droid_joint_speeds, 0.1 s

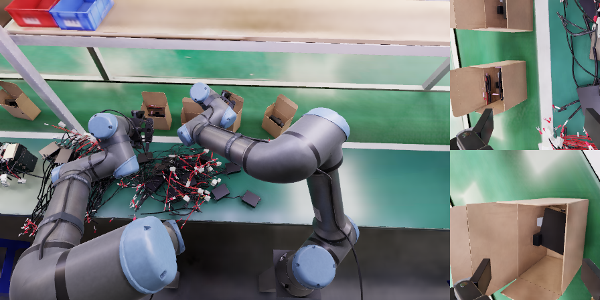R joints -46 -122 -88 -52 56 163, 695 -15 149, 48 -31 -82, -69 44 -57, 88. L joints -63 -74 -135 -31 73 116, 488 314 237, 57 -5 -82, -82 6 -57, 88. Camera -91 -30 1015, 54 1 -84, 3 -100 1

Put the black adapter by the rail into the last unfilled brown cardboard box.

[0.00, 0.00, 0.00, 0.00, 0.00, 0.00, 0.00, 0.00, 0.00, 0.00, 0.00, 0.00, 0.00, 0.00]
